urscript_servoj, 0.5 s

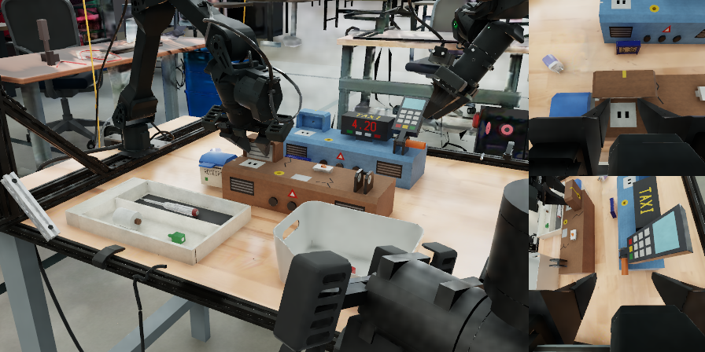R joints -47 85 65 -56 -31 -36, 162 -201 161, -20 50 -84, 96 -6 -27, 79. L joints -16 117 90 -71 -28 -108, -34 100 96, 49 -1 -87, -2 -100 0, 37. Camera -844 -372 426, 81 45 -38, 49 -87 -1
servoj([-0.8238, 1.4840, 1.1264, -0.9728, -0.5339, -0.6268]) # right
rq_move(3) # right
servoj([-0.2877, 2.0475, 1.5694, -1.2405, -0.4963, -1.8864]) # left
rq_move(136) # left

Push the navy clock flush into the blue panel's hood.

rq_move(1) # right
servoj([-0.3278, 2.0519, 1.6724, -1.3605, -0.4938, -1.9316]) # left
rq_move(1) # left
